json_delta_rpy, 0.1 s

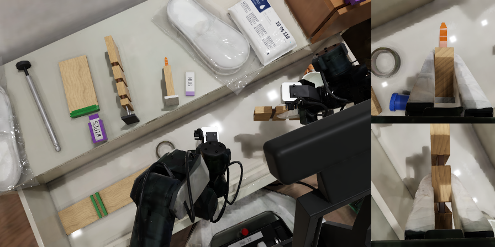R 310 -178 31, 16 49 -86, 91 -42 -7, 18. L 321 31 -78, 58 -19 -79, -35 -93 -3, 18. Camera 251 119 762, 17 -7 -98, -40 -92 0

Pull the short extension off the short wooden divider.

{"right": {"position": {"x": 0.2, "y": -0.4, "z": -0.2}, "grip": 0.00}, "left": {"position": {"x": 6.0, "y": -1.1, "z": -3.7}, "rotation": {"roll": -0.1, "pitch": -0.6, "yaw": 4.0}, "grip": 0.00}}
